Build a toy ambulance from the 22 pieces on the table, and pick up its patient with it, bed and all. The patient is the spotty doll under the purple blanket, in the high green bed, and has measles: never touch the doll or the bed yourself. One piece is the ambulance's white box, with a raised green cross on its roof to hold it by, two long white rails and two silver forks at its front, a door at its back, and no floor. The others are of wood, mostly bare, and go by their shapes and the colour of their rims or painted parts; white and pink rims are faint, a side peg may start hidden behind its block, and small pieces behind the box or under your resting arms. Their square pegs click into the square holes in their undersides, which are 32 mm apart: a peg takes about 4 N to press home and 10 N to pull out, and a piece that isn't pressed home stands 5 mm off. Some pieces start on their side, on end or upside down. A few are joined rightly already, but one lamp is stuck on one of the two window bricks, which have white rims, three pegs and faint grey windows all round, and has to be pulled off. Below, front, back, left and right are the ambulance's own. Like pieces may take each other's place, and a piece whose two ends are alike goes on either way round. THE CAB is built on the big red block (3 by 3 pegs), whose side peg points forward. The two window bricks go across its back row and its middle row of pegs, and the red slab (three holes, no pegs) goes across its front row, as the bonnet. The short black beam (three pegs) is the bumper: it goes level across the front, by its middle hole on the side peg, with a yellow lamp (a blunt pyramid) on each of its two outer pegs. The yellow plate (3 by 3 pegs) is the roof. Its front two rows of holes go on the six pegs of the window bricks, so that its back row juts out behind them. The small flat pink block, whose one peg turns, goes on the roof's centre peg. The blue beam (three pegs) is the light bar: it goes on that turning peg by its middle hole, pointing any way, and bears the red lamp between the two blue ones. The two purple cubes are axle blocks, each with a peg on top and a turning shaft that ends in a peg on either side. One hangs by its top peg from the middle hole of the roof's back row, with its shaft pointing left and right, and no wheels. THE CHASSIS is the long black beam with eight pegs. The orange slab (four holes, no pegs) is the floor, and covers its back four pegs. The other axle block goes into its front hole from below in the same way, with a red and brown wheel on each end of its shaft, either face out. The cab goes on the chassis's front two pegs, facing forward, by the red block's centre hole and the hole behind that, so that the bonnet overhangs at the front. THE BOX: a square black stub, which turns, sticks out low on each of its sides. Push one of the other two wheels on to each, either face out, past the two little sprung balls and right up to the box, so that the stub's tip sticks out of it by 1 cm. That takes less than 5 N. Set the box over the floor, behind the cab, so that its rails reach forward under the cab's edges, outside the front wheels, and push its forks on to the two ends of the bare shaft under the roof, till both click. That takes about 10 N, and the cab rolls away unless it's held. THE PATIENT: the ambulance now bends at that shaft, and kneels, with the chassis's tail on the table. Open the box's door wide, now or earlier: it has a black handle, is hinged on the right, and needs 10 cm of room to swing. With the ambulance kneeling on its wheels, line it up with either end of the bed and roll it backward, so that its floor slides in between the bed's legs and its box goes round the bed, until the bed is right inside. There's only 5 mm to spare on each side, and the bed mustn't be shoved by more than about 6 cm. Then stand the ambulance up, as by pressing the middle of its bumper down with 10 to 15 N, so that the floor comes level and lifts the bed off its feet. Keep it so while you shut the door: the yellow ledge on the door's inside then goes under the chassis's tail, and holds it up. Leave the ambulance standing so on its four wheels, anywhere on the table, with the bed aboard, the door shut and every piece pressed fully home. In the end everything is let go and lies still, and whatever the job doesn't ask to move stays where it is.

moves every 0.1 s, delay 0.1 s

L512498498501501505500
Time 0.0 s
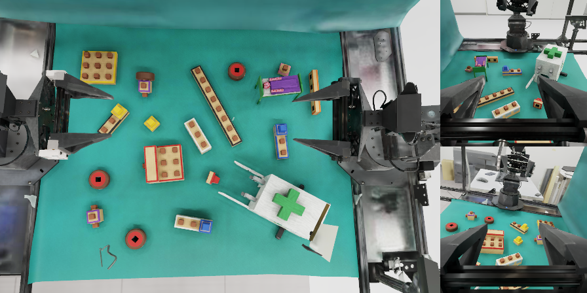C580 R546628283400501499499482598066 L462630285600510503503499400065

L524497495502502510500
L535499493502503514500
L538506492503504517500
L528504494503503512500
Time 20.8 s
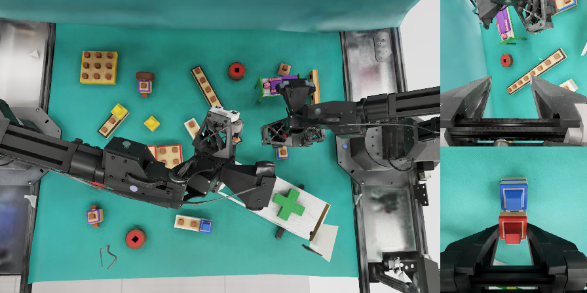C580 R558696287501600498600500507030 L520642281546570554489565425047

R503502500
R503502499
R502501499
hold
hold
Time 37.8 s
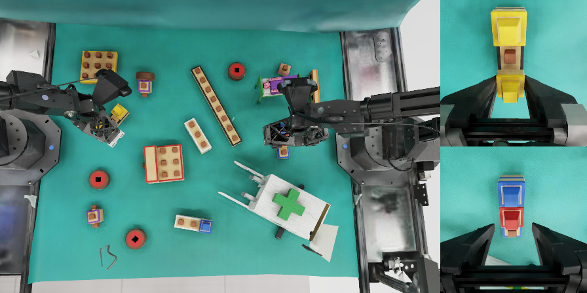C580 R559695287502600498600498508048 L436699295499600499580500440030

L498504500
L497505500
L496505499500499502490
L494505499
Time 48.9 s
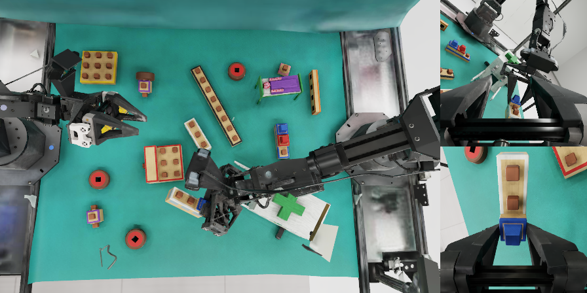C580 R503679244448582478527541587031 L473645286599500484489429431047

R485474521494510521490
R487473523494510521490
R489470525495510522490
R492471527496510521490
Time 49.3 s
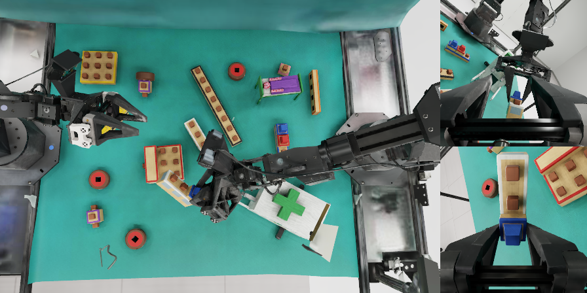C580 R498672251428566480526554580031 L473645285599499484488429430047

R495470529497511521490
R497469531498511521490
R496469531499512521490
R494468531499512521490
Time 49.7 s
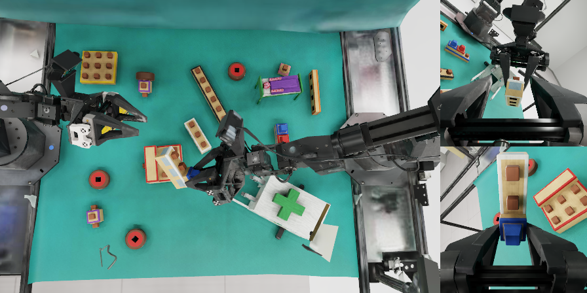C580 R495662262410543489522564574030 L473645285599499484488429430047

R487471529500511520490
R480470528500511520490
R482479520500508515490
R481481520501508514490
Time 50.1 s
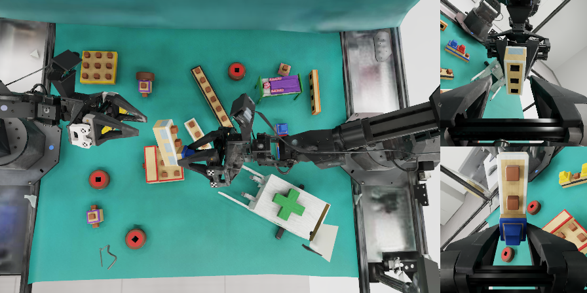C580 R491653272403523501517569571031 L473645285599500484488429430047

R482480519501508514490
R483480519501507513490
R486483517501506511490
R488484515501506510490
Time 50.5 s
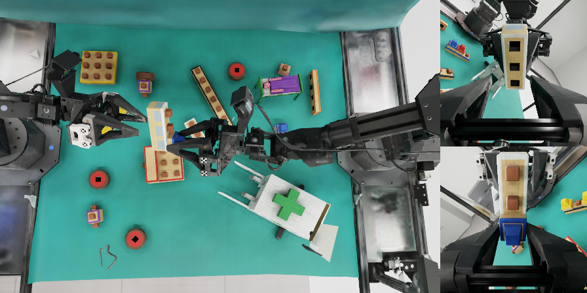C580 R486648278401510509514571569031 L473645285599500484488429430047

R490487512501505509490
R492488509502504508490
R493490508502503506490
R494492507502503505490
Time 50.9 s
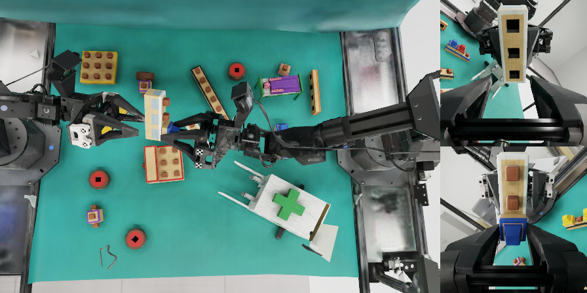C580 R484645282401502515512572569031 L473645285599500484488429430047

R496496503501501503490
R498500502502501501490
R500504500
R500503500
